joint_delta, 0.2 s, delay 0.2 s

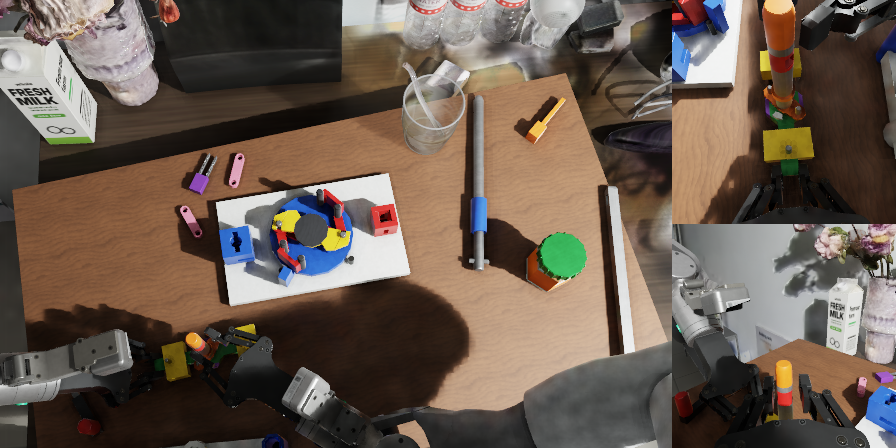R joints 37 22 -107 -90 30 -31 -47, 337 137 182, 69 72 9, 73 -69 1, 24. L joints -78 65 124 -85 -45 -17 -44, 346 221 83, 0 -71 -70, -100 0 0, 16. Camera 169 19 1042, 31 -7 -95, -23 -97 0

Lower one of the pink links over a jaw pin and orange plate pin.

R601647452365594601655499 L500500500500500500500490
